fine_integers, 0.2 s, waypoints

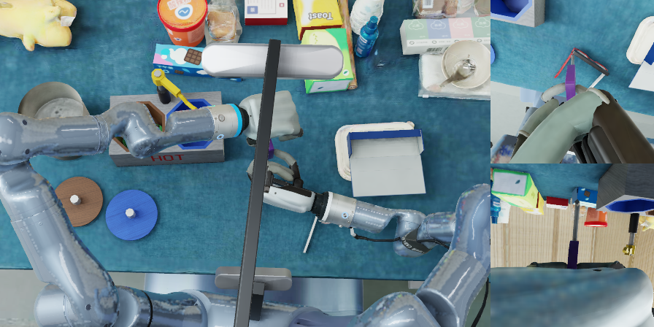R 345 -13 212, 94 28 -20, -30 95 -7, 11, tips -12 105 109, -27 119 132, -31 81 85, -49 78 81, -63 79 64. L 351 -14 260, -26 -6 -96, 32 -95 -3, 32, tips 17 97 120, 36 126 135, 29 80 71, 47 78 67, 63 84 55. Camera -44 -4 1356, 30 3 -95, 10 -99 0
34469,-1343,21193,-3218,17402,1544,1089,-1211,10460,10893,-2741,11940,13202,-3100,8129,8497,-4931,7804,8098,-6304,7938,6419,35101,-1364,25960,30532,5139,-4269,3187,1703,9691,12023,3564,12590,13498,2931,8019,7132,4739,7841,6659,6261,8398,5472

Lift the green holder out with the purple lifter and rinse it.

34471,-1319,21126,-3216,17418,1537,0,-1213,10460,10905,-2739,11910,13191,-3099,8129,8494,-4932,7805,8101,-6304,7938,6418,34983,-1296,25794,30548,5170,-4327,2858,1733,9636,12105,3564,12591,13498,2931,8019,7132,4738,7842,6658,6261,8398,5472
